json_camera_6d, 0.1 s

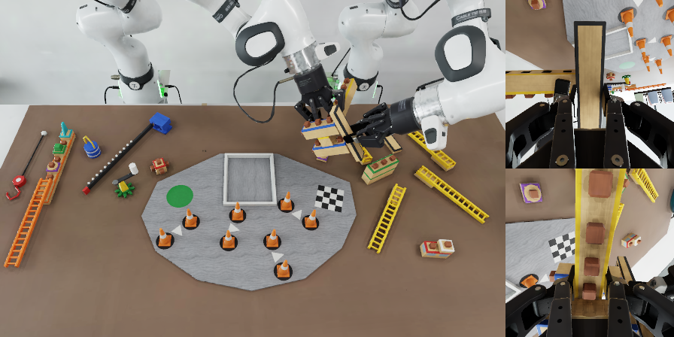R 203 -108 942, 43 82 38, 78 -13 -61, 33. L 239 -84 882, -72 22 66, -35 70 -62, 32. Camera 890, 3 -59 -81
{"right": {"position": [0.203, -0.108, 0.942], "rotation": [0.447, -0.557, 0.700, 0.783, -0.134, -0.607], "gripper": 0.033}, "left": {"position": [0.239, -0.084, 0.882], "rotation": [0.597, 0.676, 0.432, -0.352, 0.705, -0.616], "gripper": 0.032}}

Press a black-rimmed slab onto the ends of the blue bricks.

{"right": {"position": [0.221, -0.117, 0.922], "rotation": [0.423, -0.558, 0.714, 0.776, -0.184, -0.604], "gripper": 0.000}, "left": {"position": [0.227, -0.087, 0.899], "rotation": [0.610, 0.665, 0.431, -0.409, 0.730, -0.548], "gripper": 0.000}}
